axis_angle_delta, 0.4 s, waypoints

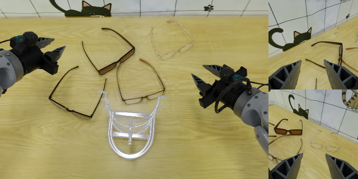R 383 -186 165, 70 49 -51, 59 -80 4, 38. L 456 201 172, 67 -44 -60, -56 -83 -1, 38. Camera 99 -10 849, 32 0 -95, 0 -100 0

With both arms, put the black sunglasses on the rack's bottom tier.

right position: 4.2 10.9 -1.9; rotation: -0.45 0.38 0.81 24.2; gripper: 2.9
left position: -2.5 1.4 -3.3; rotation: 0.14 0.10 -0.98 26.7; gripper: 2.9
